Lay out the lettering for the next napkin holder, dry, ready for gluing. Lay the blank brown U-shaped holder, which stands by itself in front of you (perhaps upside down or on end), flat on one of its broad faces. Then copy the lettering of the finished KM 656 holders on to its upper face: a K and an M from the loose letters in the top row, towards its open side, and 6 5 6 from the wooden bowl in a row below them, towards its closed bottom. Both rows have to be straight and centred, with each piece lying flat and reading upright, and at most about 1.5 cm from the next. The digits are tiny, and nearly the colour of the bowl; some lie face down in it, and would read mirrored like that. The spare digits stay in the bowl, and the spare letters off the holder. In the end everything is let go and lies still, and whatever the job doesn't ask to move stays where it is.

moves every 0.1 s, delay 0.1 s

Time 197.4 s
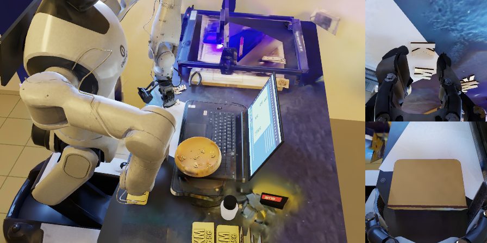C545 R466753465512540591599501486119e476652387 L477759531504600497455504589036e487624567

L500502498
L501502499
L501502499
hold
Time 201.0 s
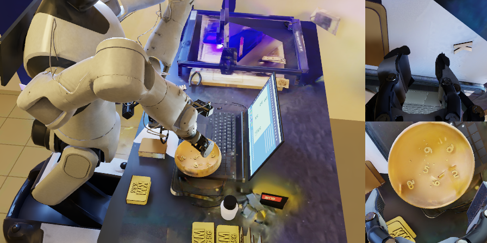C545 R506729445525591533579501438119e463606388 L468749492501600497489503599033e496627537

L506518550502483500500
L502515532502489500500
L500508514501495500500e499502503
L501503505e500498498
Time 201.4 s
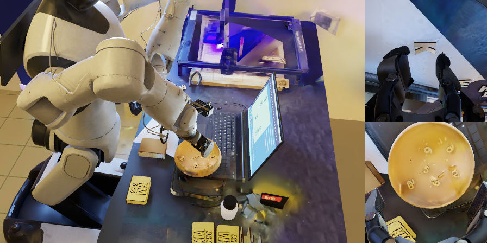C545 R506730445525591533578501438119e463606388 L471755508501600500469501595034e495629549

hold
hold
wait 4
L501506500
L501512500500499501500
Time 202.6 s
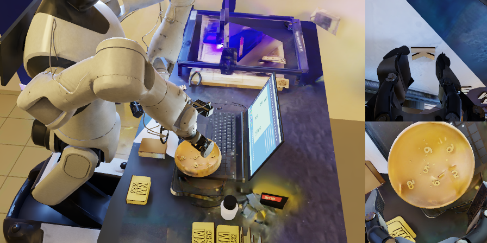C545 R506730445525591533578501438120e463606388 L471759508500600500467501594034e496630546

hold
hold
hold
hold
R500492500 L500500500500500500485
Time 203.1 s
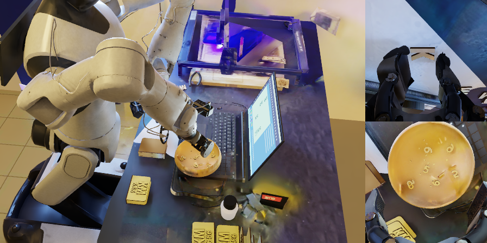C545 R506730445525591533578501438120e463606388 L471760508501600500467500595034e496630545

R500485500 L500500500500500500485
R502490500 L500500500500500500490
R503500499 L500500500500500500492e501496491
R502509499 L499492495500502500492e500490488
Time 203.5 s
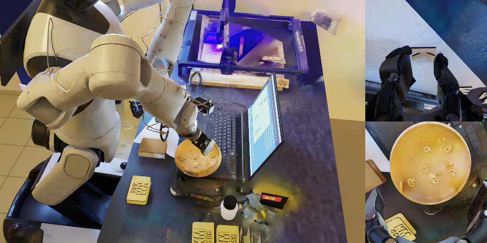C545 R507727444525591532578500438120e462604388 L471760508501600500467500594028e496629544

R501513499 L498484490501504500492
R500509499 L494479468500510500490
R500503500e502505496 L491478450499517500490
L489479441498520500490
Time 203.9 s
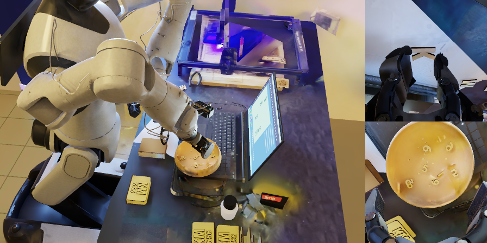C545 R507730444525591532578501438120e463606388 L469754501500600501477499597028e496625537

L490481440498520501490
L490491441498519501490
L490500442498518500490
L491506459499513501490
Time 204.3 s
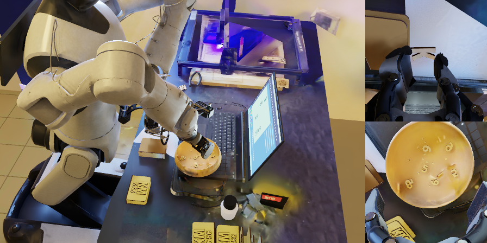C545 R507730444525591533578501438120e463607387 L465748479499600500505500600028e495624521

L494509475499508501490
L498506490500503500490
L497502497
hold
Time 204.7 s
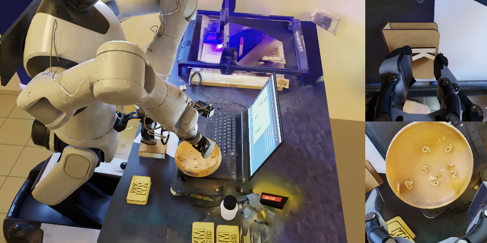C545 R507730444525591533578501438120e463607387 L463751470498600500514501599028e494627512

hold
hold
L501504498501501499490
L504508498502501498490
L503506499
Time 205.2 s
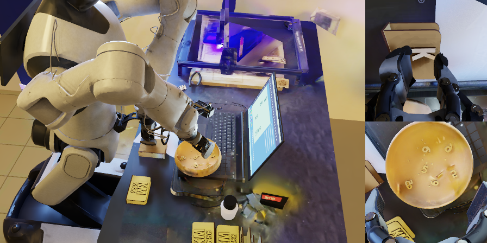C545 R507730444525591533578501438120e463607387 L463752469499600500515500599028e493628511

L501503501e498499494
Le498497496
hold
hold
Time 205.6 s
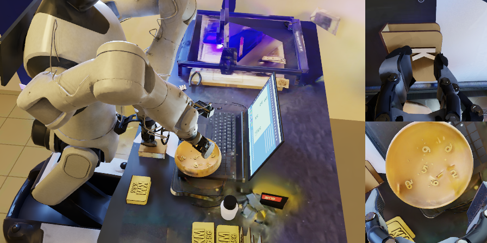C545 R507730444525591533578501438120e463607387 L463753469500600501516499599028e493628509

hold
L501500500500500500514
L500500500500500500507
hold
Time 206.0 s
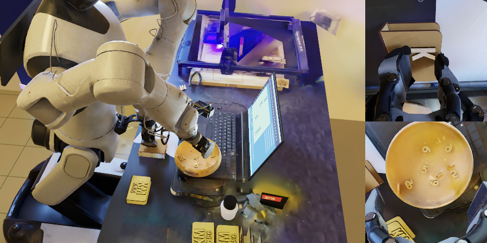C545 R507730444525591533578501438120e463607387 L463753469500600501515499599033e493628509

hold
hold
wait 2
L501491501500496500500
L501482503500492500500
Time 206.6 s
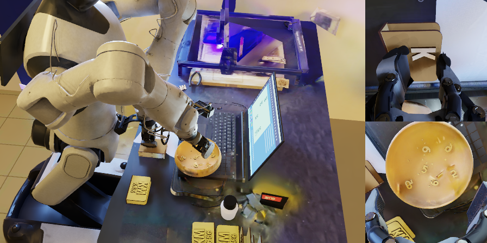C545 R507730444525591533578501438120e463607387 L463752470500600502514498599035e493627510

L505482512500475499500
L508487523500460499500
L510493530500455499500
L511497532500455500500
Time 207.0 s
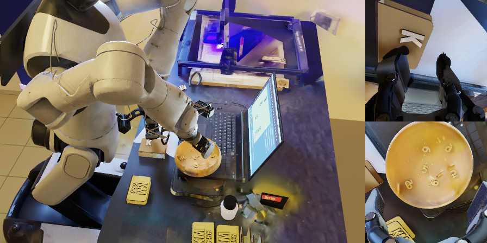C545 R507730444525591533578501438120e463607387 L465747475500600502472498596035e494624518

L509500533500455500500
L509502533500454500500
L507504534501454501500
L508505533501454501500
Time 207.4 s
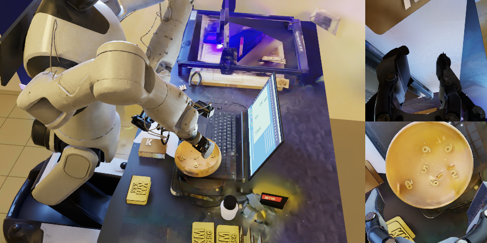C545 R507730444525591533578501438120e463607387 L470747488500600501418499557035e496625535

L508505533500454500500
L508505533500454500500
L506505533500454501500
L507505532500453501500
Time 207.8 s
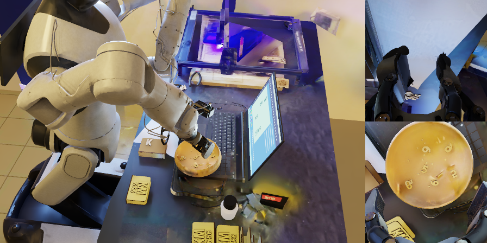C545 R507730444525591533578501438120e463607387 L476749502499600502401499483035e492630557

L507505532500453501500
L508506531500454500500e476510544
L508507530500453500500e473510540
L509507532500453500500
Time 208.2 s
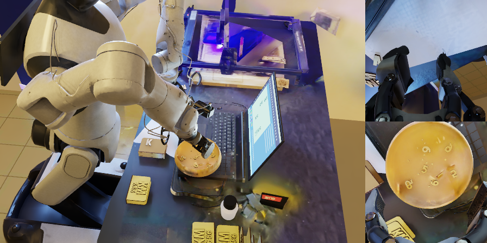C545 R507730444525591533578501438120e463607387 L481751515498600501435499424035e483635575

L510507532500454500500
L510508531500453500500
L510508529500455500500e467511527
L509509529500457500500e470507521
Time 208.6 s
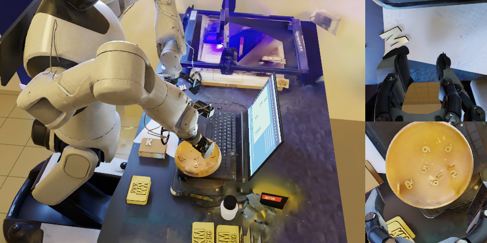C545 R507730444525591533578501438120e463607387 L484753527497600500489499401035e471640588

L508508521500470499500
L504507514500481499500
L502503506500491500500
L501501503e502496499
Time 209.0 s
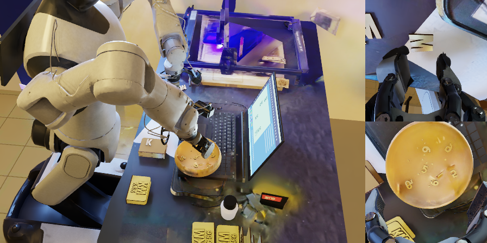C545 R507730444525591533578501438120e463607387 L487756534498600499528500404035e464643594

Le504495498
L502500501
hold
hold
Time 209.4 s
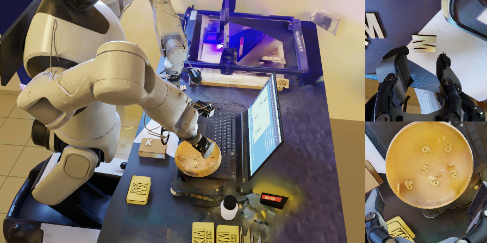C545 R507730444525591533578501438120e463607387 L487756535497600499529500404035e464642594

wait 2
L502505500501501499500
L502511501501502499500
L499509500
L499505501e512492492
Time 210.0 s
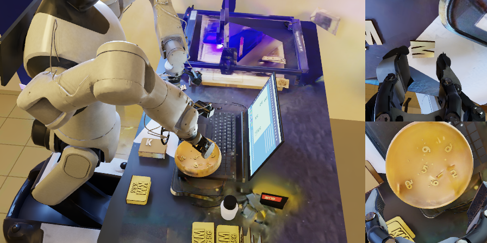C545 R507730444525591533578501438120e463607387 L488759535499600500527500404035e466642592

L499503500e514489491
L502501502
hold
hold
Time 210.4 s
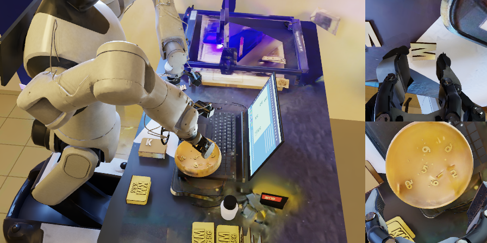C545 R507730444525591533578501438120e463607387 L487760535498600500527500404035e469640590

hold
hold
R500500500500500500460 L500500500500500500484
R500500500500500500460 L500500500500500500484
R500500500500500500460 L500500500500500500490
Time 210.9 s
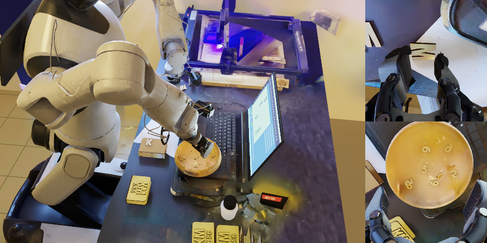C545 R507730444525591533578501438089e463607387 L487760535498600500527500404028e470639590

R500500500500500500460 L500500500500500500491e506495495
R500500500500500500460 L499494497500503500491e509488493
R500500500500500500460 L499487494501507500492
R500500500500500500475 L497486482500523500490
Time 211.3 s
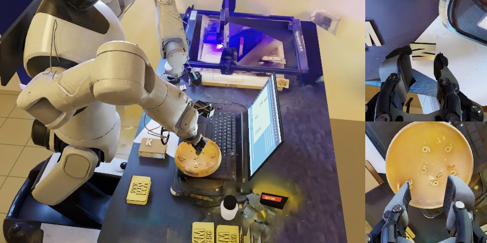C545 R507730444525591533578501438034e463607387 L487757534498600500523501403028e473636586

R500500500500500500488 L495489474500537500490
L493491472500541501490e537472455
L493492473500542501490e534472450
L495492475501543500490
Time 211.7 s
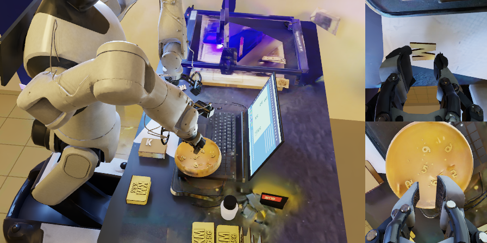C545 R507730444525591533578501438023e463607387 L485754523498600500474499403028e482629575

L494492474501542500490
L493493473501542501490
L493493474501542501490
R500502499499500501500 L495494473500542500490e509488457
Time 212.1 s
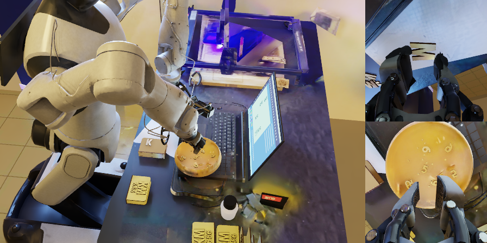C545 R507730444525591533578501438022e464607387 L481751509498600501417499444028e491620553

R500504498498500502500 L496494473500542500490e506490459
R499508497495500503500 L495495472500542501490
R499511496493500504500 L495495472501542500490
R499512496493500505500 L496495472501542499490
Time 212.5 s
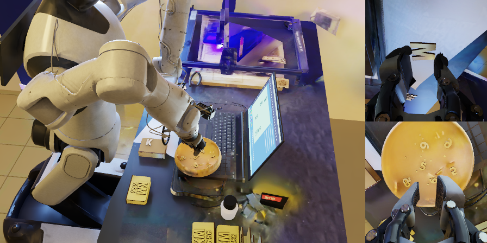C545 R507733442521594526578500438022e465608390 L478749498499600502400499503028e493616535

R500511496493500505500 L496495472500542500490
R499511496493500505500 L496495473501541500490e495495470
R499512497493500505500 L496495472501541500490e495497473
R499512497493500505500 L495496471500541500490
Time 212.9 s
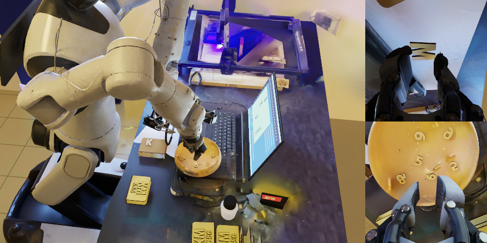C545 R506737439514598516578499437022e468610395 L475747486500600502421499561028e491614520

R499512497493500504500e508510509 L495497472500541500490
R499512496493500504500e508511508 L495498472501541500490
R499512497494500505500 L495499472501541500490
R500511498494500505500 L496502473500540500490e500511486
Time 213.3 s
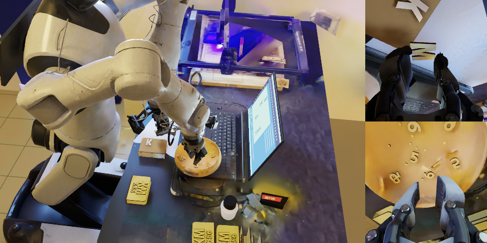C545 R506742437508599506578498437022e472614399 L473747475501600501471499596028e489614510

R499511498494500505500 L496505476500538500490e504516492
R499509499495500503500 L495508485501525501490
R499506500497500502500 L497509494501515500490
R500503499 L499506500501507500490e504509501
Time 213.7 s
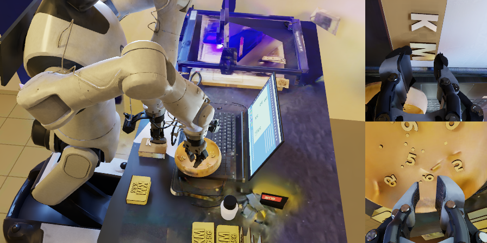C545 R506745437503600500578498437022e474617403 L472748468502600500510500599028e489618506

L499503504e504506505
L500500502
L501500503
L502500503
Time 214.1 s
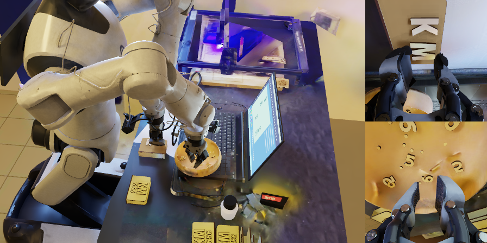C545 R506746436503600499578498437022e474617404 L471750468502600500514499599028e489620506

L501500503
L501500503
L501500502
hold
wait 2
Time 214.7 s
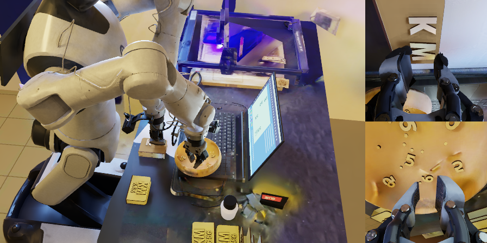C545 R506746436502600499578498437022e474617404 L472750468502600501514499599028e490620506

L501506501
L501512501
L499509500
L498504499e504508503
L500501499e503506504
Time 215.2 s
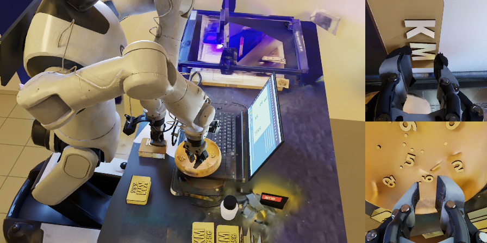C545 R506746436502600499578498437022e474617404 L472752469502600502514498599028e490622506

L499500498
L500500498
L499500498
hold
hold
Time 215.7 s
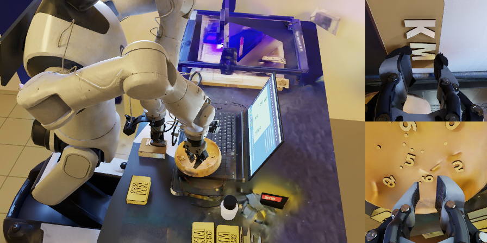C545 R506746436502600499578498437022e474617404 L472752469502600501514498599028e491623507

hold
hold
R500504501 L500500500500500500514
R500509501 L500500500500500500507
R500509500
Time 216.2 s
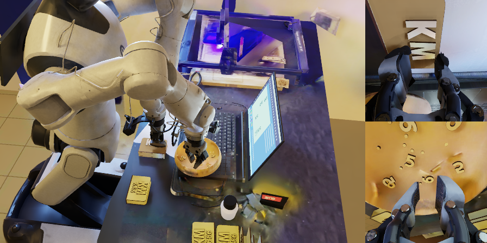C545 R506747437502600499578498437022e474618404 L472753468502600501514499599036e491623507

R500506500 Le504506507
R501503500 Le504506507
hold
hold
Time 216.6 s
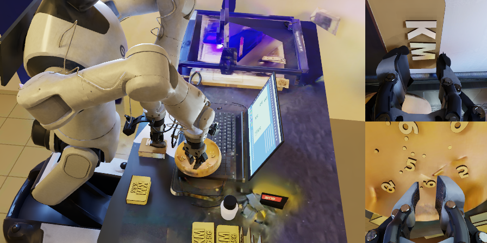C545 R505749437502600499578498437022e475620405 L472753468502600501514499599035e492624508

hold
hold
R501500500500500500486 L501490500
R501501500500500500486 L501480500
R500501500500500500491 L506474518
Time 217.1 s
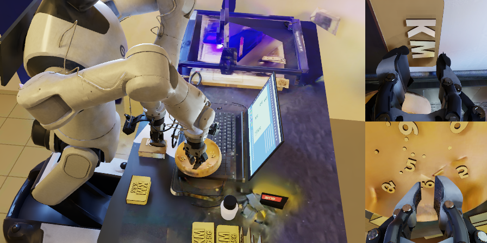C545 R506749437502600499578498437016e475620405 L472750469502600501514498599035e492622510

R500500500500500500494 L510473537500500502500
R496491502500502500494 L514478551500499503500
R492483504500504500494 L516484555500499503500
R477472515501516500490 L515489558500499503500
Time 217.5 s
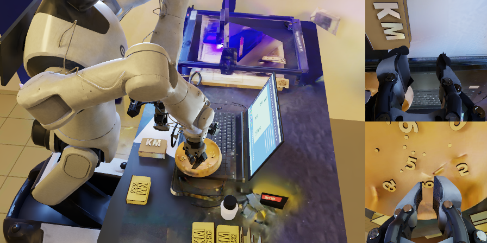C545 R504746437502600499576498435014e474617403 L477740486498600500515500599035e490611527

R464466523502528501490 L515490557500499503500
R454470529503530501490e490488477 L515493558500498504500
R453477530504530500490e495501473 L516495558500498503500
R450497532505530501490 L515498557501498503500
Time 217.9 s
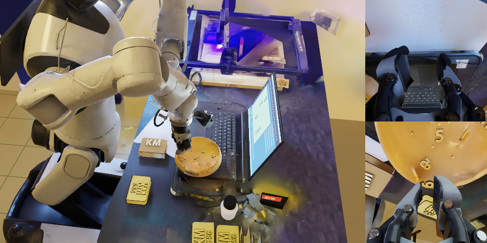C545 R489735447503600500539499408014e472616398 L483737508493600500515501599035e486605546

R451515531504529501490 L514499554501498503500e484494536
R452529528503528502490 L512500540e488498527
R455534526504527502490 L507500525500498501500
R470529517503520501490e511530514 L503500511
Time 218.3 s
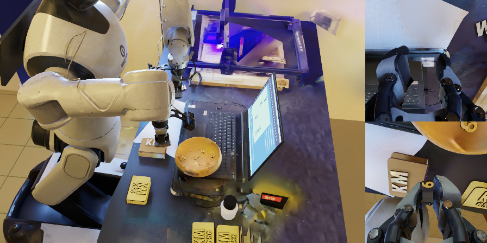C545 R475743456505600502502502400014e476627394 L487737523490599500514501599035e482602556

R481522509502513502490e506508521 L502500504
R495511501499505500490
R501503499
hold
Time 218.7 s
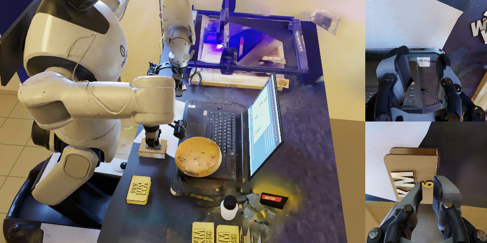C545 R468750460504600503487503401014e478635398 L488737525490599500513501599035e481602557

hold
hold
R500505502500501502490
R501510503500501505490
R500508501500500503490e501498510
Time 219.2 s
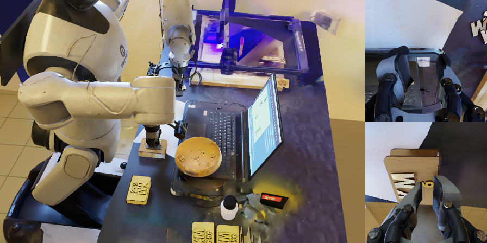C545 R468752460502600503486503401014e479635399 L488737525490599500513501599035e481602557

R501503500e500494508
hold
hold
hold
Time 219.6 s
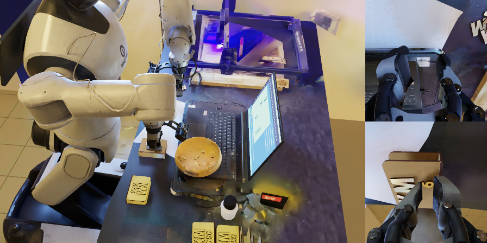C545 R469753460501600503486503401014e479635401 L488737525490599500513501599035e481602557

R499499500500500501514
R499499500500500501507
R501499500500500500505
hold
hold
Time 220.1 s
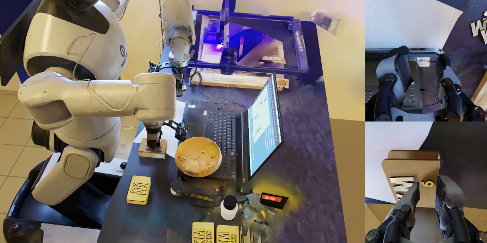C545 R468753460500600503486503401022e479633401 L488737525490599500513501599035e481602557

hold
R501490500500502500500
R502481500500504500500
R517469495499514499500e491469493
R531462490499523499500e487462489
R546463487499527498500
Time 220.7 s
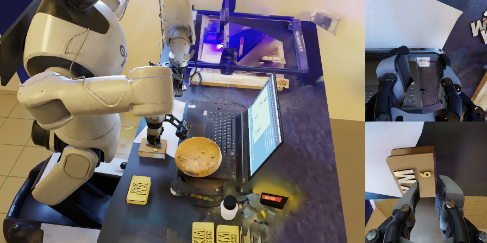C545 R471744459499600501472501404022e477627399 L488737525490599500513501599035e481602557

R549468485499528498500
R552488483499528498500
R553505482499527499500
R548521481499527500500e507512506
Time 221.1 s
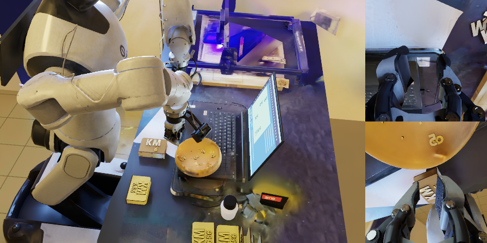C545 R491735453500600500437500423022e473620395 L488737525490599500513501599035e481602557

R542529483499526500500e509519510
R527526488498518500500
R516519493499512500500
R505510498500505500500
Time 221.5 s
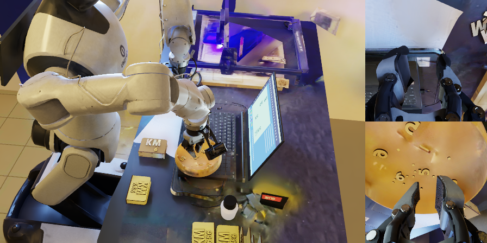C545 R506745447500600499415500448022e476626397 L488737525490599500513501599035e481602557

R501504498
hold
hold
R501506500501499500500
R501510501503498500500
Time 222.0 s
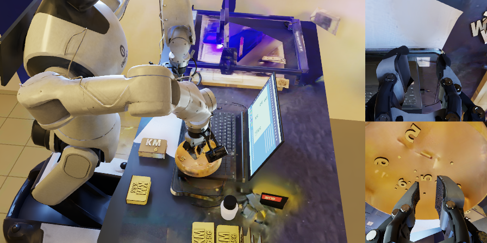C545 R507746447501600499415500448022e476628397 L488737525490599500513501599035e481602557

R500509501503500500500
R500506500
R500503500
hold
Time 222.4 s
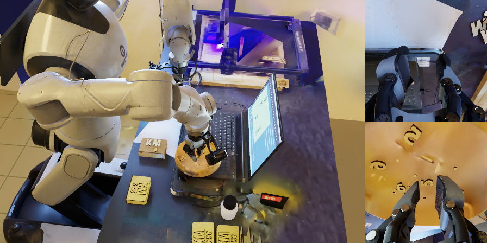C545 R506749447501600502415501447022e477629396 L488737525490599500513501599035e481602557

hold
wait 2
R501501499500500500487
R501501499500500500487
R499501499500500501492
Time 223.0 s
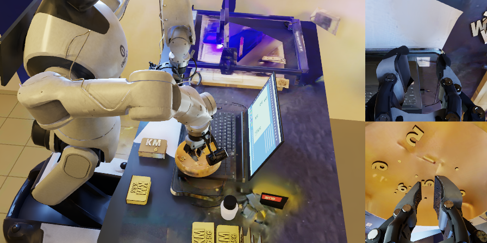C545 R507749447501600502415502448015e477630396 L488737525490599500513501599035e481602557

R499501499500500501494
R496492500500498500494
R492482502500496500494
R476470508500486500490
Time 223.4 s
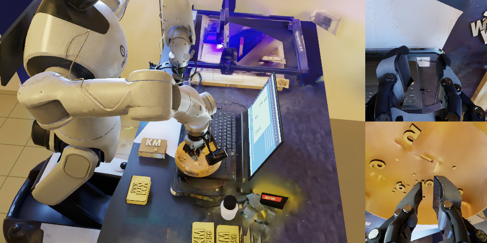C545 R505747447500600502416501446014e476628396 L488737525490599500513501599035e481602557

R464463514500477499490
R452470518500472500490
R449478518501472500490
R447501518501473500490
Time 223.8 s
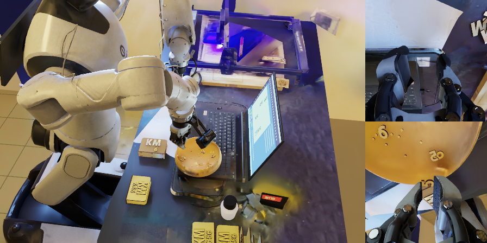C545 R488736453500600501441501419014e474620396 L488737525490599500513501599035e481602557

R449518518500473500490
R449529517500473501490e512516528
R452531516500474501490
R466525508499481501490
